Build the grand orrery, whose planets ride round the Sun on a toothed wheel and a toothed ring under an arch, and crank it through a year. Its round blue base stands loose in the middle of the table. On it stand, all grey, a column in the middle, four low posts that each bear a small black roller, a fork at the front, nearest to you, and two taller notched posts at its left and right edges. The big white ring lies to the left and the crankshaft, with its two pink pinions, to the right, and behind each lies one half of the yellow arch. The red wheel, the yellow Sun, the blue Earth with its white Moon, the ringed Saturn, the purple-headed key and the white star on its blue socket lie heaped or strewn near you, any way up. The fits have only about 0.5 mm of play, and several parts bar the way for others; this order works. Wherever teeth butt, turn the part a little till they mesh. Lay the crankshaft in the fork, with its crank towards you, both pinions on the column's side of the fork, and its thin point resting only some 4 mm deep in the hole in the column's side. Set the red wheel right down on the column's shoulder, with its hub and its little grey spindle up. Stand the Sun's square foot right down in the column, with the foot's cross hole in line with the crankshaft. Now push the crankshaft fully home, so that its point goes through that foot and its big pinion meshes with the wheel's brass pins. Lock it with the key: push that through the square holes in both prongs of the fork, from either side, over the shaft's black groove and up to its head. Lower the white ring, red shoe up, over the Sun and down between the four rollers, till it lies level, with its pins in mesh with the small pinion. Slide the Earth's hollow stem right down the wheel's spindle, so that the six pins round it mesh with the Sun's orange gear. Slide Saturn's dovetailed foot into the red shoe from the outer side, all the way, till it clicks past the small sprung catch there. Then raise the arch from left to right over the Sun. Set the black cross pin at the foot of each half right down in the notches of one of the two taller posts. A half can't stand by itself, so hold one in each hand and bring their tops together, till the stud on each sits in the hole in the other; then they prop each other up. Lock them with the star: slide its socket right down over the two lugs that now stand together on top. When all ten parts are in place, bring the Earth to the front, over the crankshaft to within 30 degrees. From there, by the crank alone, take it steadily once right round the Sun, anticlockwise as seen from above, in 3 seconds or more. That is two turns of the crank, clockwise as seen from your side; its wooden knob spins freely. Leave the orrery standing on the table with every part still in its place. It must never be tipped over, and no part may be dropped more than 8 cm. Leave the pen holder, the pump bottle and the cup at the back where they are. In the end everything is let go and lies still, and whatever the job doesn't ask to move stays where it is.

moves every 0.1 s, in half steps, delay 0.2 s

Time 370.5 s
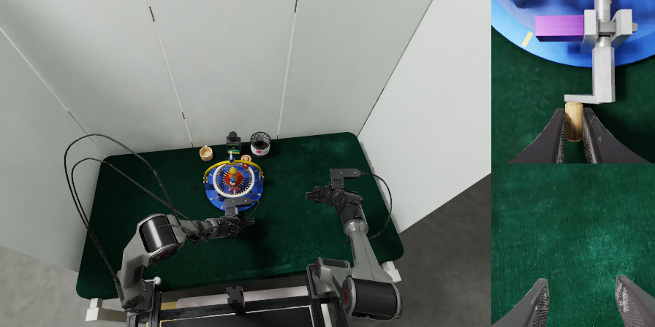C558 R572722355499582557600500502051 L487760342494590544599501510012

L504502500
hold
L500500500500500500514
L498500500500500500509
L501478488
L504458476
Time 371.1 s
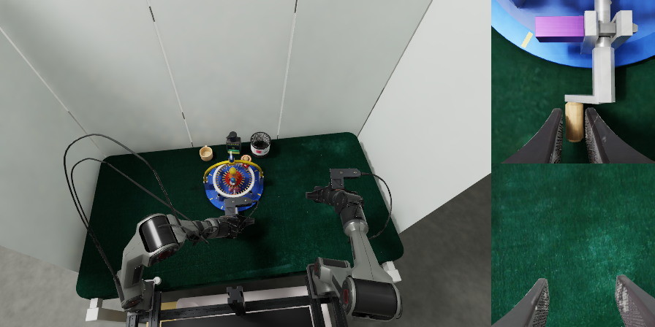C558 R572722355499582557600500502051 L487760343495590544599501510020

L499444470
L490442465498502504500
L450448475489508507500
L413454485483512510500
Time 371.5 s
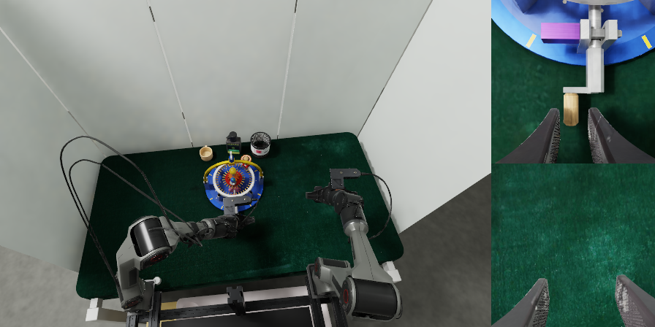C558 R572722355499582557600500502051 L487753341497590544599498511021

L378460491479516510500
L358462493479516506500
L354464495484514500500
L358464495490512495500
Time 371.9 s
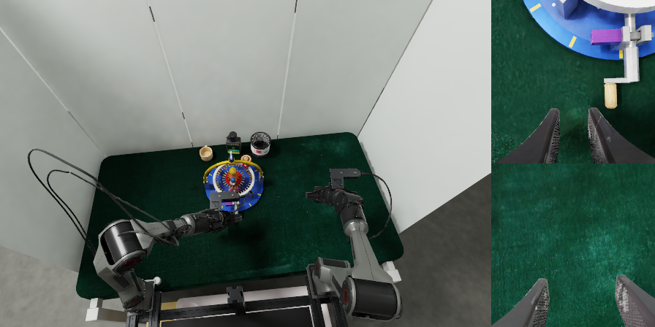C558 R572722355499582557600500502051 L473744339497593537600501506021

L365462498499506490500
L369460501505504488500
L369460505513498489500
L369460507519494492500
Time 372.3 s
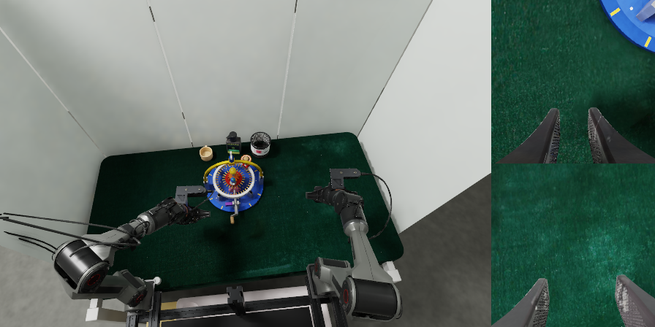C558 R572722355499582557600500502051 L447737339500595533600499503021

L366460508526490497500
L366458510530488501500
L370460513529488509500
L372460515527488513500
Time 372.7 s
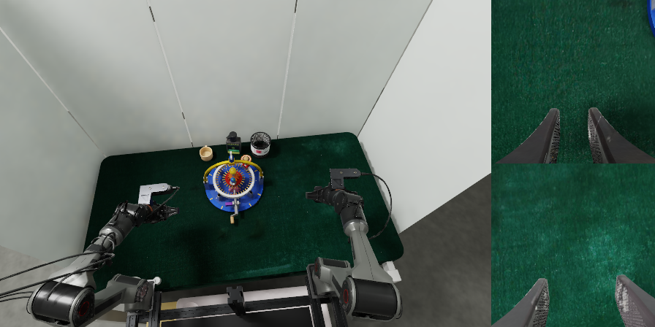C558 R572722355499582557600500502051 L423730339501591542599494510021

L396466511523490514500
L419468506518494516500
L457480504513498509500
L481490504508500505500
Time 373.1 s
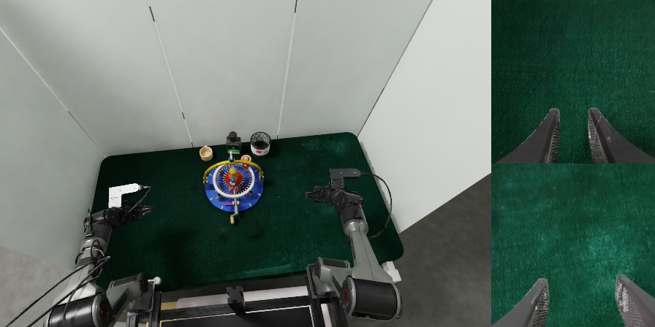C558 R572722355499582557600500502051 L402724340492584554598498518021

L497496506
L499496506
L499496506
L499496506
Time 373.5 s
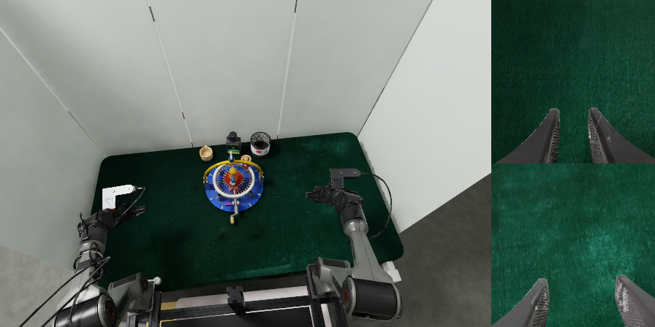C558 R572722355499582557600500502051 L398723340489582556598501518021

L501496506
L500498504
hold
hold
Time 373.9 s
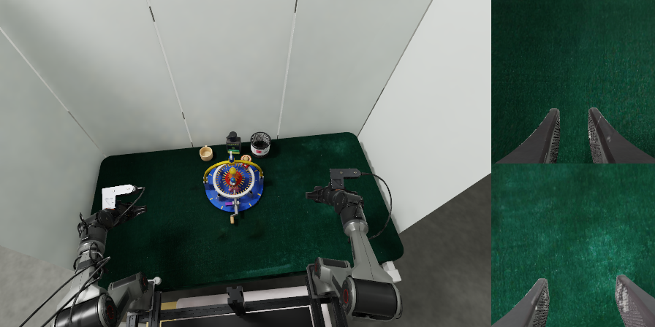C558 R572722355499582557600500502051 L398722340489581557598501518021

hold
hold
hold
hold
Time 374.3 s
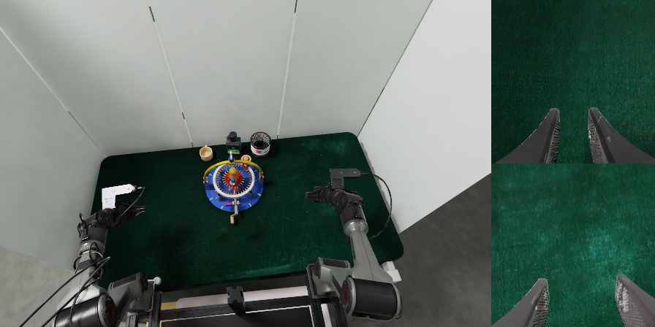C558 R572722355499582557600500502051 L398722341489581557598501518021

hold
hold
hold
hold
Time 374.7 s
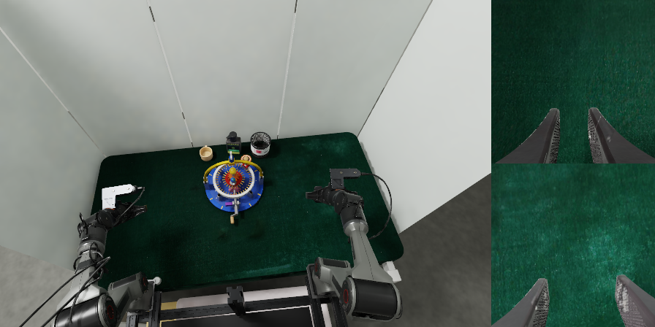C558 R572722355499582557600500502051 L398722341489581557598501518021

hold
hold
hold
hold
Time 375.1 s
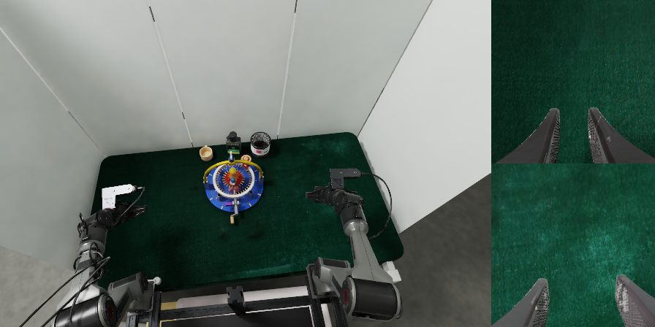C558 R572722355499582557600500502051 L398722341489581557598501518021

done
